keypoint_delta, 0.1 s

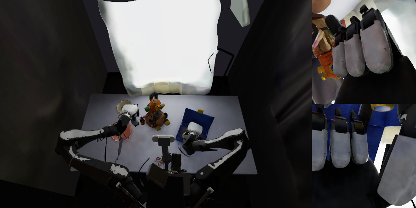R 194 1174 496, -50 77 40, -62 0 -78, 39, tips 33 106 76, 35 41 81, 22 77 10, 38 76 -3, 52 74 -17. L -141 1070 553, 65 76 1, -2 0 100, 44, tips 32 -103 76, 33 -33 78, 21 -71 12, 36 -70 -1, 51 -70 -13. Camera 1200, -1 85 53, 100 2 0

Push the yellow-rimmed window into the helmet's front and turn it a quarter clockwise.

R500499500476499469524499530t500501500i500500500 L500500500499500506500500495t500500500i500500500
